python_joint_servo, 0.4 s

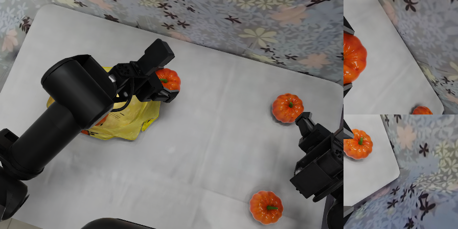R joints 10 -23 -3 -133 -75 53 -74, 400 -291 174, 64 -30 -71, -42 -91 0, 95. L joints -9 28 -23 -125 14 74 -20, 430 112 113, 47 -43 -77, -68 -74 0, 73. Camera 157 16 850, 25 8 -97, 29 -96 0
right.servo_j([0.167, -0.394, -0.045, -2.326, -1.312, 0.922, -1.298])
right.gripper.move(0.095)
left.servo_j([-0.162, 0.496, -0.394, -2.175, 0.236, 1.291, -0.347])
left.gripper.move(0.073)

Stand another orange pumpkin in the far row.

right.gripper.move(0.096)
left.servo_j([-0.339, 0.166, -0.576, -1.962, 0.151, 1.375, -0.174])
left.gripper.move(0.050)
